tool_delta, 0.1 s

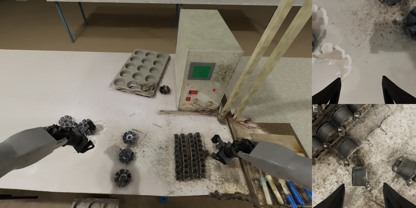R 351 835 340, -23 94 25, 72 -1 69, 51. L -349 755 366, 25 93 28, 74 0 -68, 54. Base. Camera 861, 0 76 65, 100 0 0

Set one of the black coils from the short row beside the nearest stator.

R502498509500501500501 L500500500500500500501 B500500500
